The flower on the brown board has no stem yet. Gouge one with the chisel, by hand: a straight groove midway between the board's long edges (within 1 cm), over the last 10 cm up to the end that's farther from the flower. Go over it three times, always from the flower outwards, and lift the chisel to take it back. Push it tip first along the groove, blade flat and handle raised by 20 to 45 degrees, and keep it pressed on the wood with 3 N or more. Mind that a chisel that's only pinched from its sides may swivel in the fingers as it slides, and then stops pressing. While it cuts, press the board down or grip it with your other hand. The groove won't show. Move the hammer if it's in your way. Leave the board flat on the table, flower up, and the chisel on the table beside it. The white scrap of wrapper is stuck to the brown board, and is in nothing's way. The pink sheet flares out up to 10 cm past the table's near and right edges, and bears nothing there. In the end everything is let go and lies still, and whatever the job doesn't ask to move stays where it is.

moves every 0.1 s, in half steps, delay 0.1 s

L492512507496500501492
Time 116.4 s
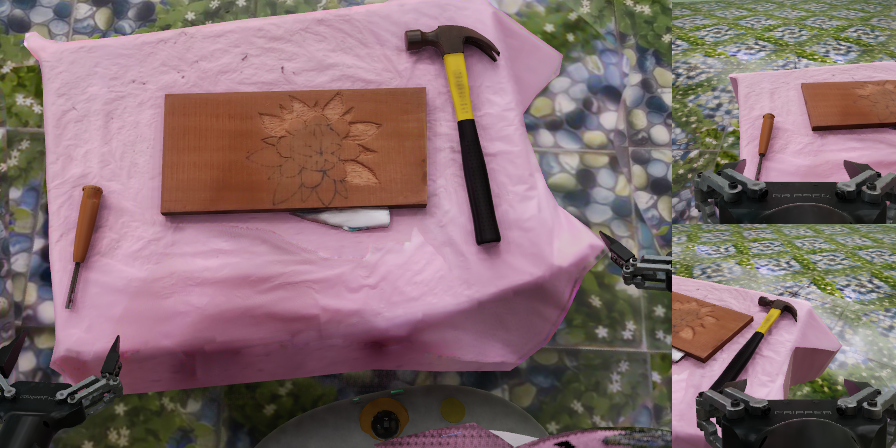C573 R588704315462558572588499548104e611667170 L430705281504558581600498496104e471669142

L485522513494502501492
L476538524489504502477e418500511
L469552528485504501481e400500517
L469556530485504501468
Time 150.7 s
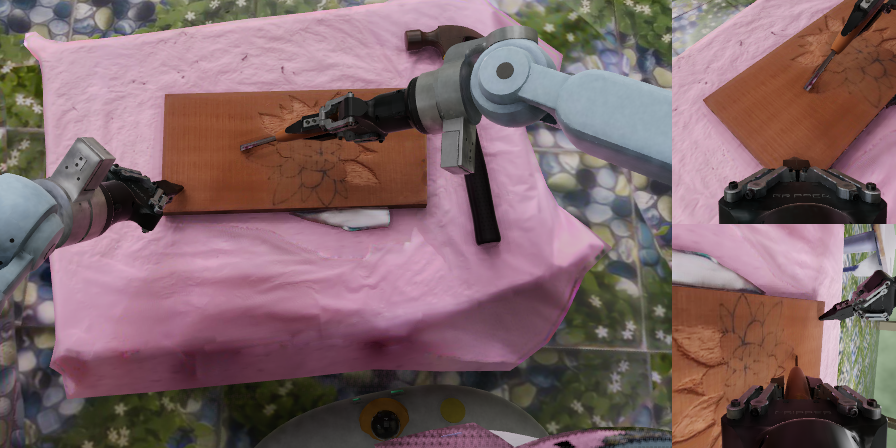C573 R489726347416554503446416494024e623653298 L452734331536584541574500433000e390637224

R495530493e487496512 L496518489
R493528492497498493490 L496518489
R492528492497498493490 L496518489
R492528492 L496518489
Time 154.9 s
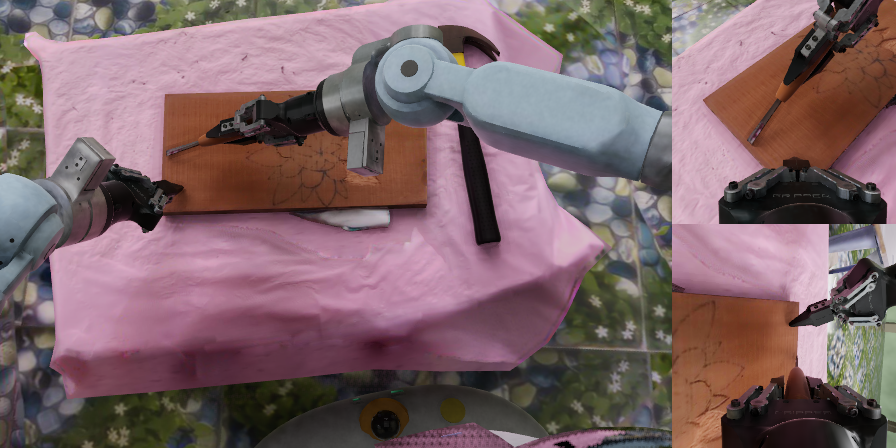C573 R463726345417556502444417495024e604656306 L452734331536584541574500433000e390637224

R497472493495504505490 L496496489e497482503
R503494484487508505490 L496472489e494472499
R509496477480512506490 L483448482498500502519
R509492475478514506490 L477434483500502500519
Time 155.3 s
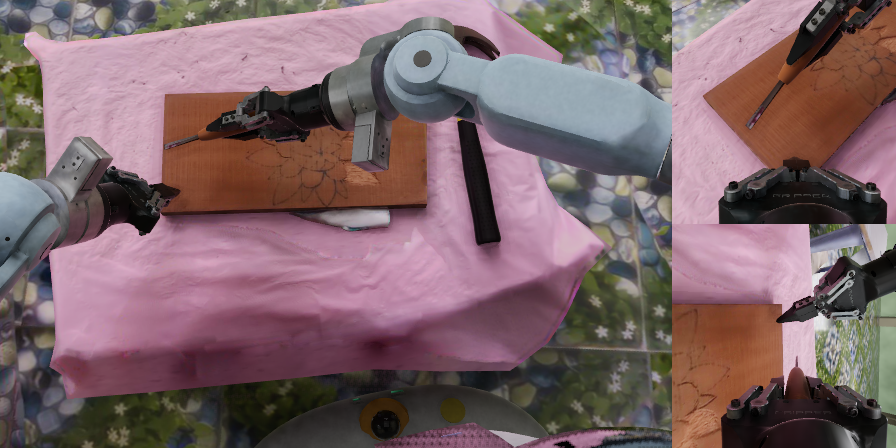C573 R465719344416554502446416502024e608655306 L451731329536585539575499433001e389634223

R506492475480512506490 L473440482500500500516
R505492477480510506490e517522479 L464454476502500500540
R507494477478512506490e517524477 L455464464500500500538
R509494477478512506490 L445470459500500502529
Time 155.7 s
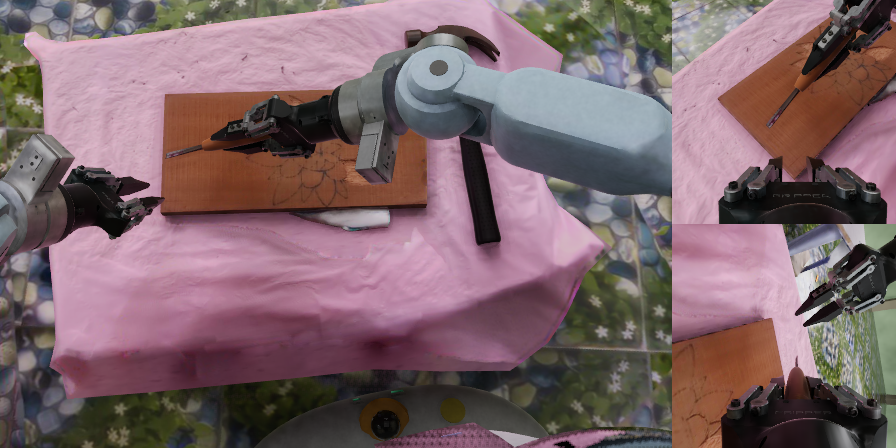C573 R466718340414551502450416519024e612657302 L445720324536585539574499433036e387627215

R507496475478512506490 L447468462502500500540
R507496475478514507490 L447468460502500500536
R507498475480512506490 L452474465500500502527
R510500472476514507490 L463478473500500500525
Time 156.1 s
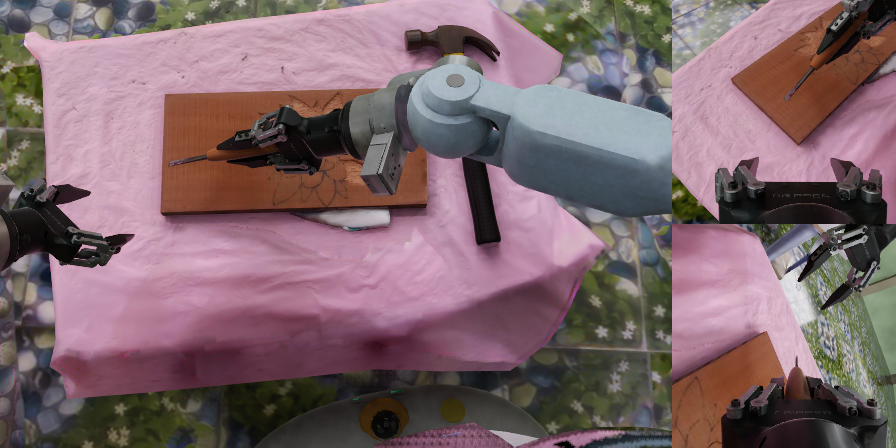C573 R468717335413548502456418537024e615660298 L434715316536585539574499433083e387621204

R511498470470518508490 L470480477500500500517
R514504466468518507490 L478490487500500502512
R514504466469518510490 L494494499
R515508467469518510490e523530458
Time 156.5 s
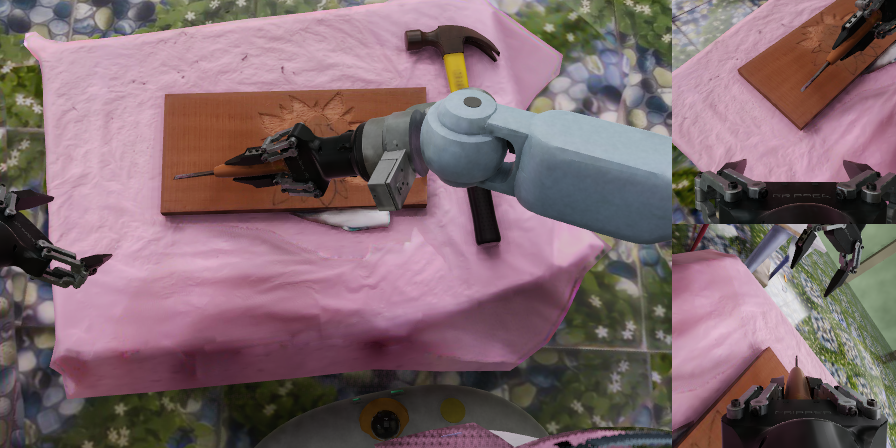C573 R470717329411545504466426559024e620663293 L429712312535585539575499433103e388619199

R514510464467518509490e522530456
R514510466467520509490
R513510468468520507490
R514512466468518507490
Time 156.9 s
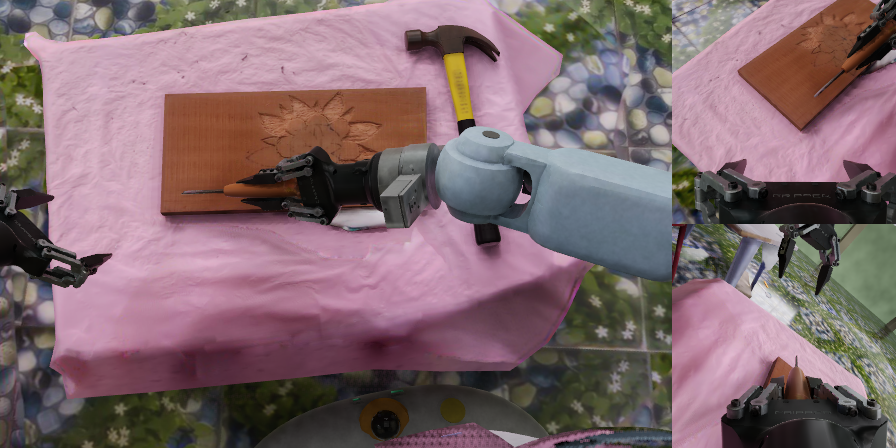C573 R473719323409540507479441578024e624668285 L429711312535585539574500433103e388619199

R513508468469518510490
R515512468469520510490
R515512468467520509490
R515512467468518507490
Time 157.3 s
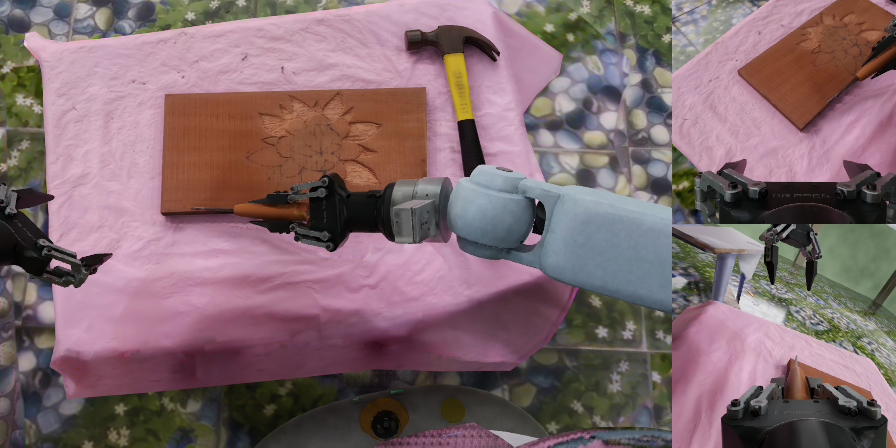C573 R476721317408537510494460591024e628671278 L429711312535585539574500433103e388619199

R515512468470518508490
R515512468469520510490e515522448
R515514467467520509490e514522444
R515520468468518507490
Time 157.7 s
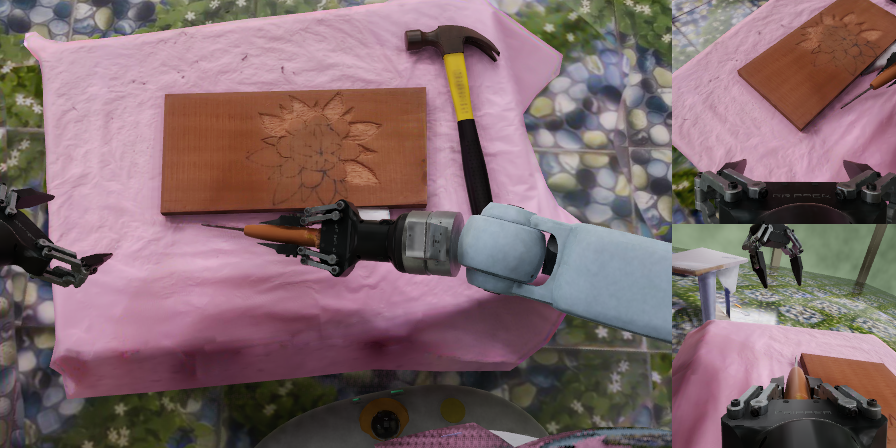C573 R479724311407534515509482598024e631674270 L429711312535585539574500433103e388619199

R514526472472518506490
R509518486485510505490
R504520491493504503490
R502524500496504501490
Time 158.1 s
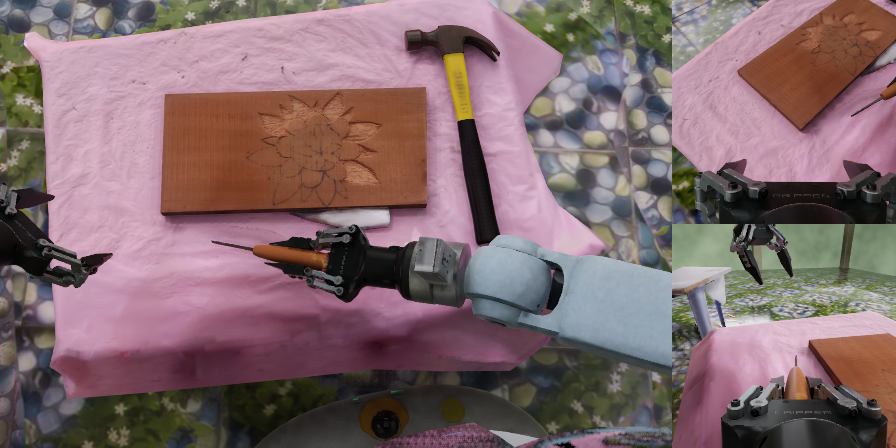C573 R481727306407533518518498598024e633676263 L429711312535585539574500433103e388619199

R502530498
R502524498
R502520498
R501518496
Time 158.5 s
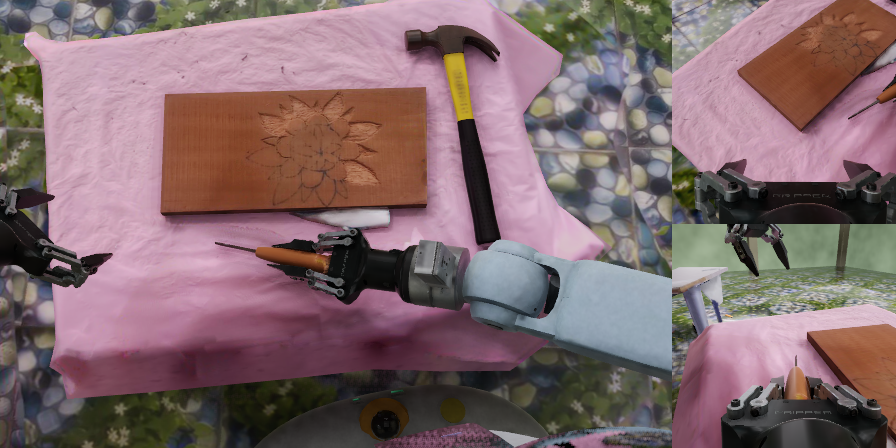C573 R481732306408533519520500598024e632678262 L429711312535585539574500433103e388619199

R499516496
R500516498
R501518496e494510489
R501518496e495510487
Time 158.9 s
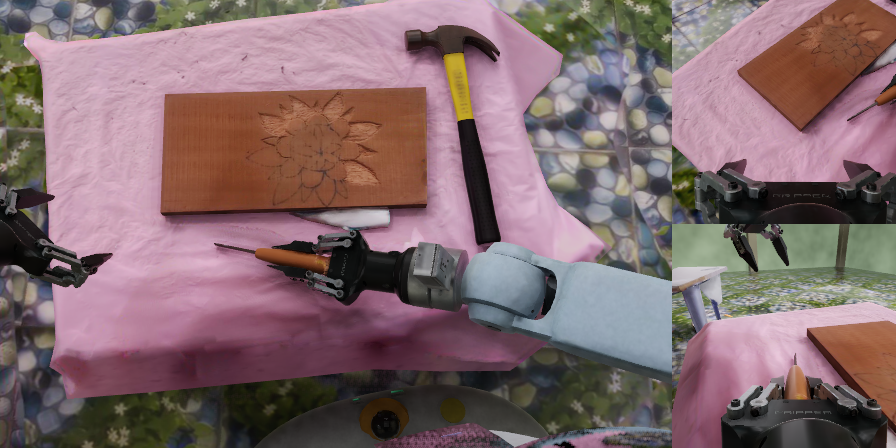C573 R481734306407533519520499598024e631678262 L429711312535585539574500433103e388619199

R500514498
R502508500
R502504500
R502504500
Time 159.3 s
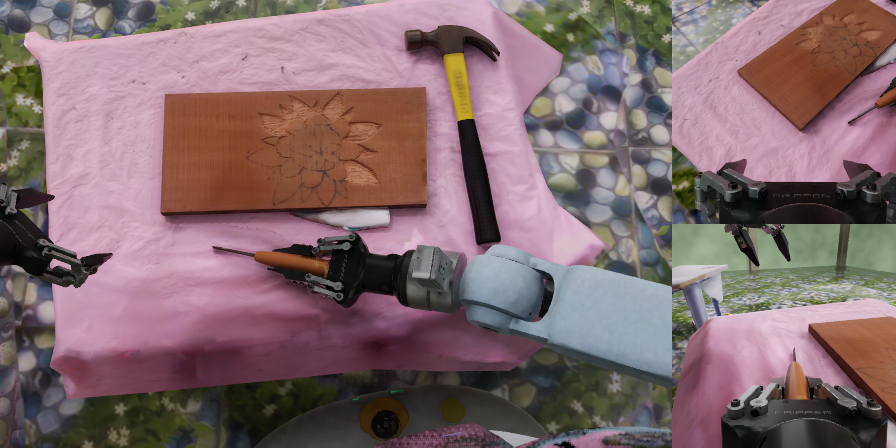C573 R481735306408533519520500598024e631679261 L429711312535585539574500433103e388619199

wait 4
R502500500498500500527
R500500500498500500527
R500498500500500500524
R500498500500500502508
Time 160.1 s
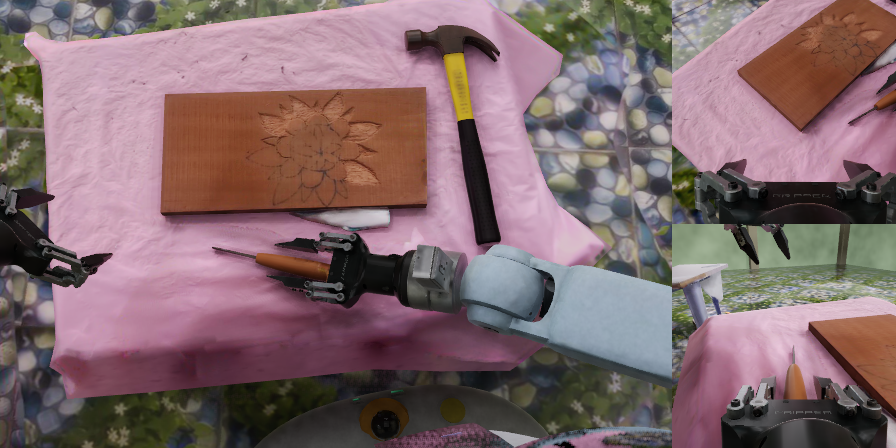C573 R481736306408534519520500598042e631680260 L429711312535585539574500433103e388619199

hold
hold
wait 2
R509476498
R517454498501500504500
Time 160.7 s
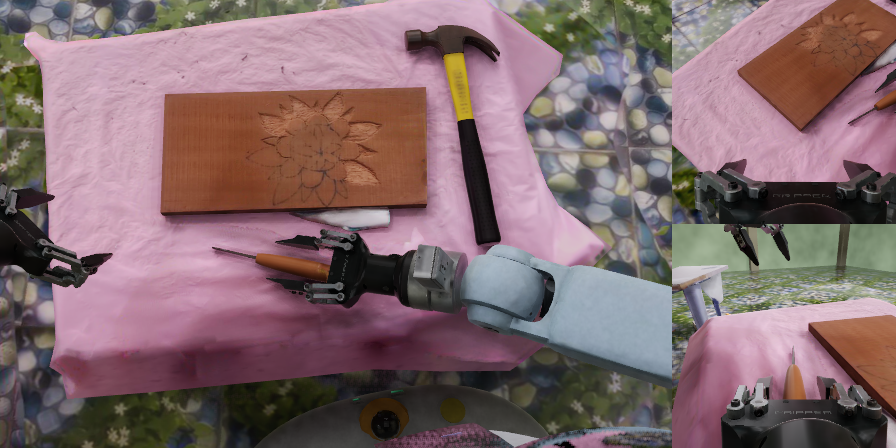C573 R481736306407533519520501598049e631680260 L429711312535585539574500433103e388619199

R539428492502500509517
R559420484502500511517
R574428479504500511538
R579436476504500511529e566432461
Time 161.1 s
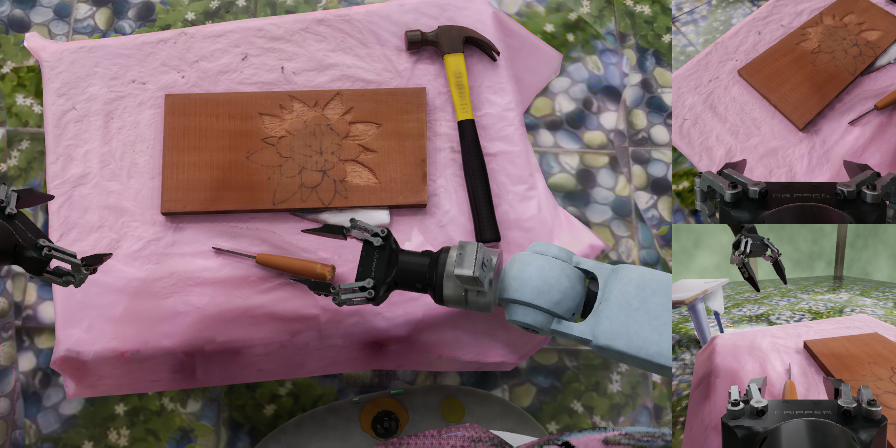C573 R492723305406528519520500598067e641670258 L429711312535585539574500433103e388619199

R564458479501500506531e548446465
R544468485501500504517
R518480492501498504509
R505494497
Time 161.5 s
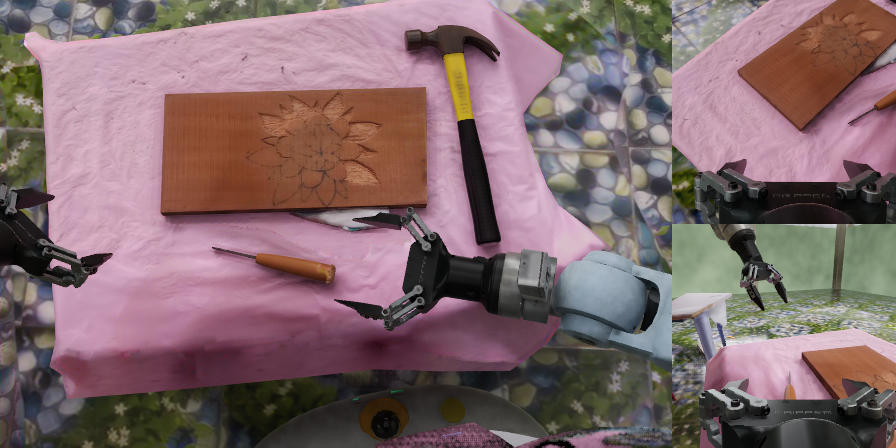C573 R503715302405524520521500598101e650660252 L429711312535585539574500433103e388619199

hold
hold
hold
hold
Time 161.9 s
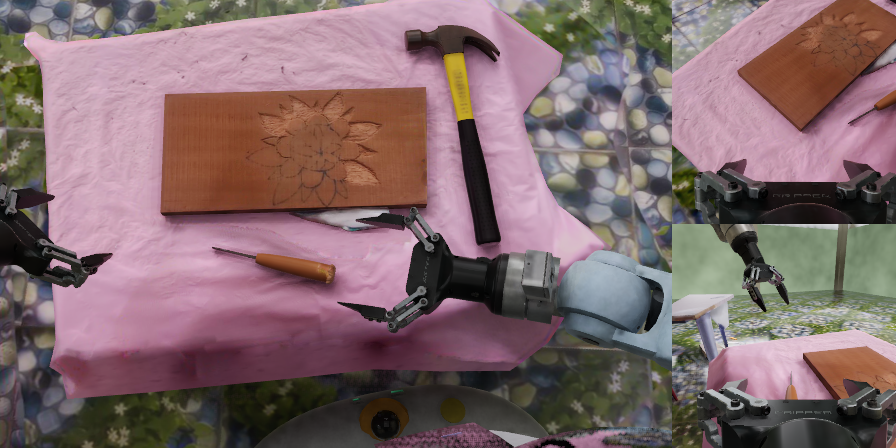C573 R503714301405523519520500598103e651659252 L429711312535585539574500433103e388619199

hold
hold
hold
hold
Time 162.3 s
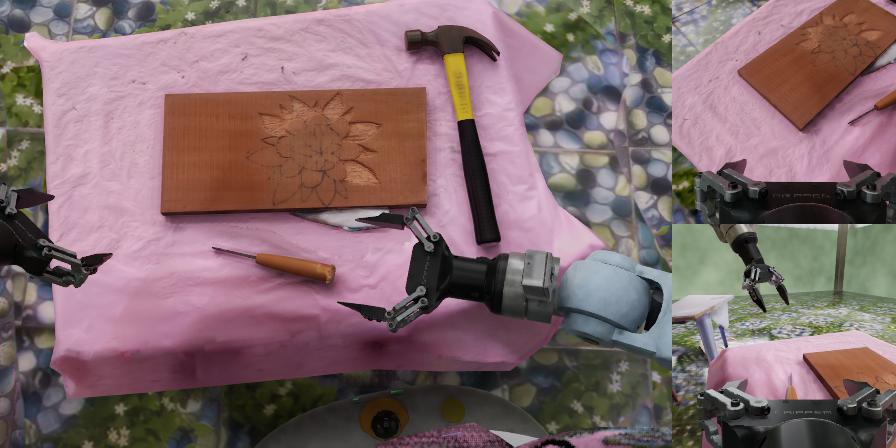C573 R503714301405523519520500598103e651659252 L429711312535585539574500433103e388619199

hold
hold
hold
hold
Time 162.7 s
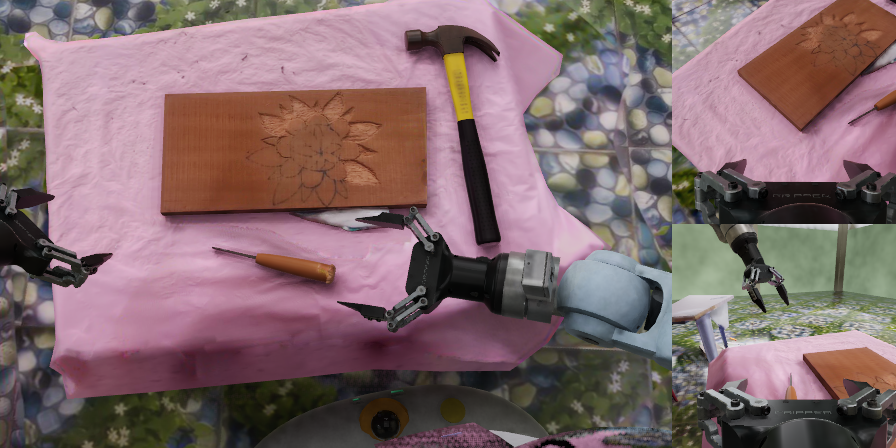C573 R503714301405523519520500598103e651659252 L429711312535585539574500433103e388619199

hold
hold
hold
hold
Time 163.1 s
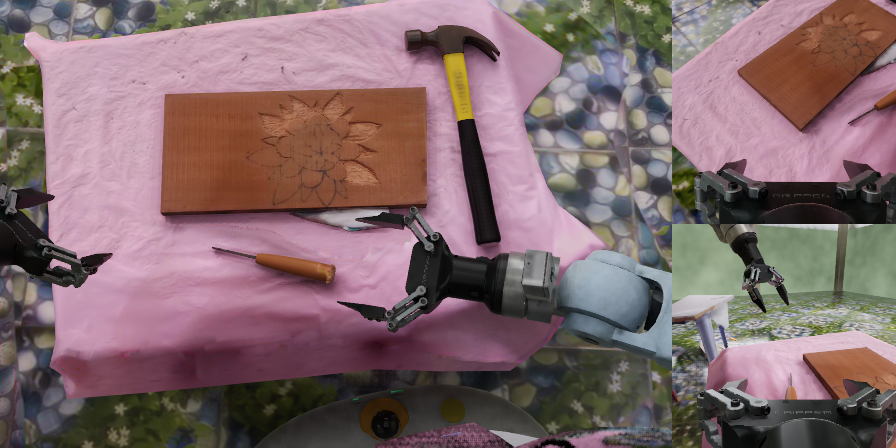C573 R503714301405523519520500598103e651659252 L429711312535585539574500433103e388619199

done
